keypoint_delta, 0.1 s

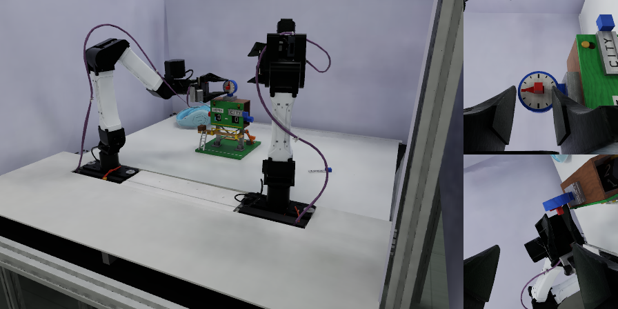R 72 182 1323, -35 40 85, -2 90 -44, 90. L -24 256 1384, 98 -2 -20, 2 100 0, 43. Camera 513, 0 36 93, 100 0 0

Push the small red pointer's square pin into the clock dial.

R500500500501497502501505498 L499500499499507501501498501
